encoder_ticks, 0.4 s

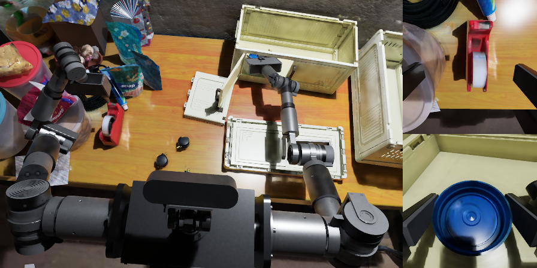R joints 148 -90 -92 -23 25 29 -24, 831 -232 31, 79 20 -58, 20 -98 -7, 60. L joints -131 -69 120 -114 -51 133 -52, 457 408 208, -1 -1 -100, -1 -100 1, 80. Camera -45 -16 1236, 35 1 -93, 7 -100 2
3737,1023,998,1789,2337,2379,1777,60,558,1258,3414,751,1469,3562,1455,80

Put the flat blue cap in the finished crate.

3739,1021,1000,1790,2327,2380,1782,73,558,1258,3414,751,1469,3562,1455,80
